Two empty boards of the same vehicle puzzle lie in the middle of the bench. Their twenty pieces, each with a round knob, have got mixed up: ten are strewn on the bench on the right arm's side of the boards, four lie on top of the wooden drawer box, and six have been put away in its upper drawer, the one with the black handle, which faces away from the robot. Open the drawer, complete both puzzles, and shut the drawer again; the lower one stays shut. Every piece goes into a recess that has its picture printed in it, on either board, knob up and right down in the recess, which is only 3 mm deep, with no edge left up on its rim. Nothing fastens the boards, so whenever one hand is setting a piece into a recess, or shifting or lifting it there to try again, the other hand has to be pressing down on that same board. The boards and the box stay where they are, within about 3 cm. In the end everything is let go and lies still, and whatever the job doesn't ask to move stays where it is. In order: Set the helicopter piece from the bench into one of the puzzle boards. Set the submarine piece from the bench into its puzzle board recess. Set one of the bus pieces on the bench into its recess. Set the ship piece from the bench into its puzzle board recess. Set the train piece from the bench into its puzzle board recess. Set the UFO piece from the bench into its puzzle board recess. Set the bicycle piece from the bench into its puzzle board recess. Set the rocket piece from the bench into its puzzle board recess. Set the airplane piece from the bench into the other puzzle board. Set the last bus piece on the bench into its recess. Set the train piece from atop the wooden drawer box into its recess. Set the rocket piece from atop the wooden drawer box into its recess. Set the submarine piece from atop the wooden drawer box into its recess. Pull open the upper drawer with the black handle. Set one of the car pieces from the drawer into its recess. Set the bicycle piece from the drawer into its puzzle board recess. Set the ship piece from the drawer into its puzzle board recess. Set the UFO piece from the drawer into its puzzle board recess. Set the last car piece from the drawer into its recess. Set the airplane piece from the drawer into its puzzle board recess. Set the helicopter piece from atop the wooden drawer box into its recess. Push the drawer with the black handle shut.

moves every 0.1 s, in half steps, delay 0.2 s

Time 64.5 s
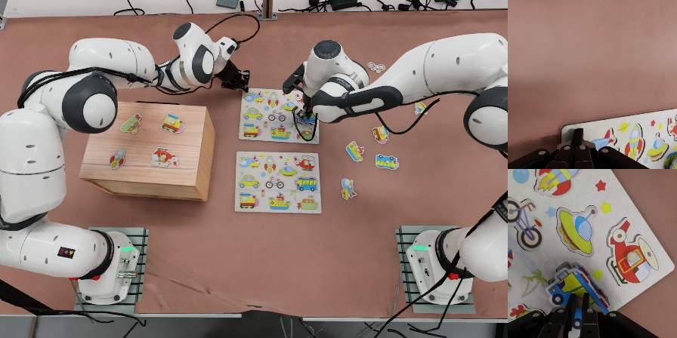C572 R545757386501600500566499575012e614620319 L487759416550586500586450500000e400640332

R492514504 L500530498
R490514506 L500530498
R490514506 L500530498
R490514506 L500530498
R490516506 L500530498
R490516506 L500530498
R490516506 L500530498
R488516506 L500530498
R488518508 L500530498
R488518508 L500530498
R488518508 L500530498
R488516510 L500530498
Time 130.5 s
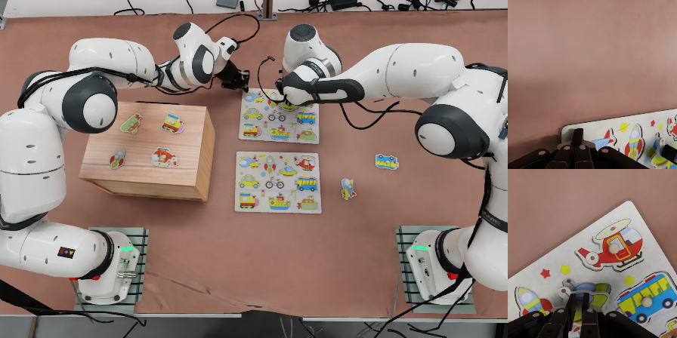C572 R528757399500600500579500438012e600634322 L487759416551586500586449500000e400640332

R504496498 L498532498
R504496496 L498532498
R504496498 L498532498
R502496498 L498532498
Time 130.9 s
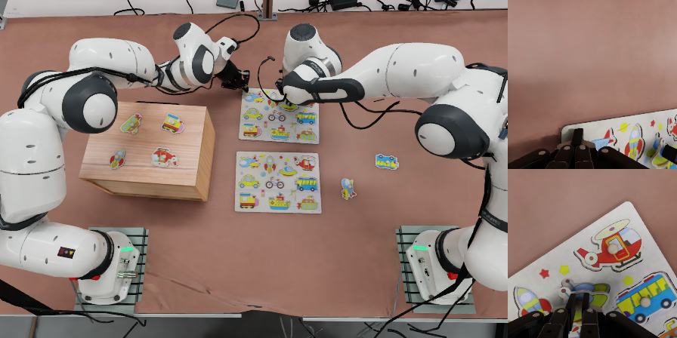C572 R528756399500600500579499439012e600634322 L487759416551586500586449500000e400640332

R502496496 L498532498
R502496496 L498530498
R502496496 L498530498
R502496496 L498530498
R504500504 L498530498
R506502508502500500490 L498530498
R506504510 L498530498
R504506508 L498530498
R500510506 L498530498
R498510504 L498530498
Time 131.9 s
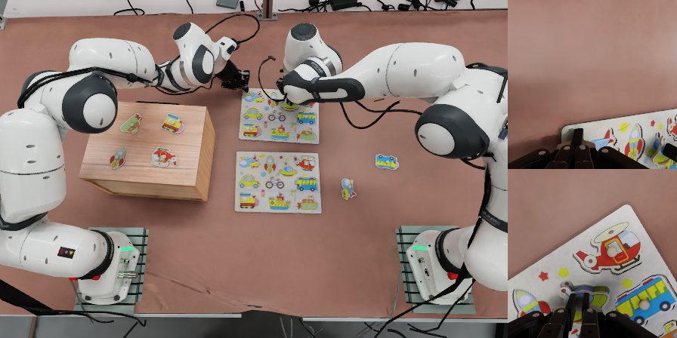C572 R529757400501600500579499439012e600634322 L487759416551586500586449500000e400640332

R498512504 L498532498
R498512504 L498532498
R498514504 L498532498
R498514504 L498532498
R498514504 L498532498
R498516504 L498530498
R496516504 L498530498
R496514504 L498530498
R496512506 L498530498
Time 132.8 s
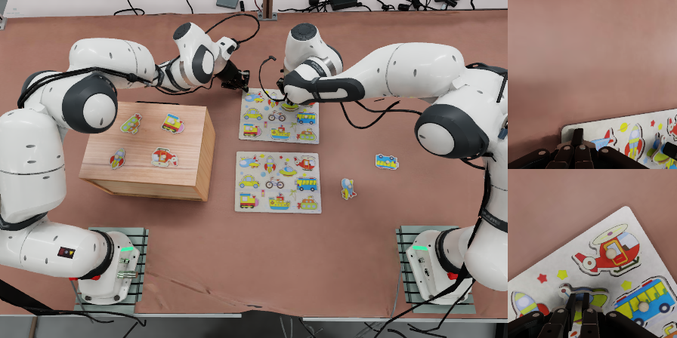C572 R530757400501600500579499439012e600634322 L487759416551586500586449500000e400640332

R494510506 L498530498
R494510506 L498530498
R494510506 L498530498
R494512508 L498530498
R494514508 L498532498
R494514508 L498532498
R494514508 L498532498
